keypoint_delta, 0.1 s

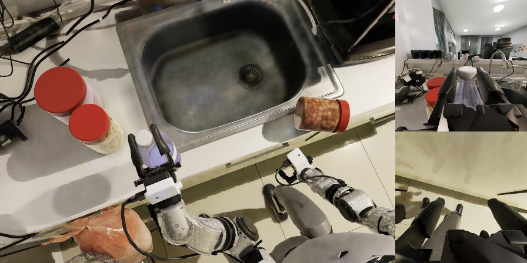R 331 1130 160, -27 85 46, 83 -4 55, 78. L -97 535 126, -35 -29 89, 93 -2 36, 33. Camera 841, 0 97 24, 100 0 0

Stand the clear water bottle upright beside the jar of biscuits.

R500500500 L474491496466492484527490507
